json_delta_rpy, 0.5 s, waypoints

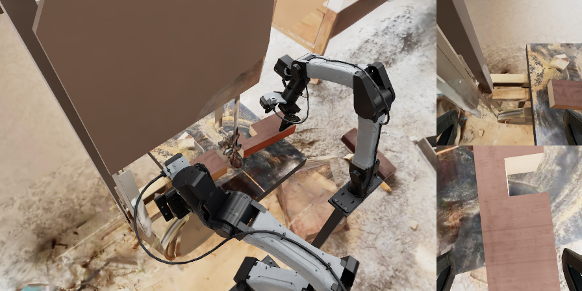R 360 -193 101, 7 45 -89, 96 -26 -6, 98. L 269 297 297, 83 2 -56, 2 -100 0, 98. Camera -105 465 1015, 45 -37 -81, -64 -77 0

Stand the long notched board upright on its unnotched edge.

{"right": {"position": {"x": 12.6, "y": 11.1, "z": -16.7}, "rotation": {"roll": 1.7, "pitch": -3.0, "yaw": 5.2}}}
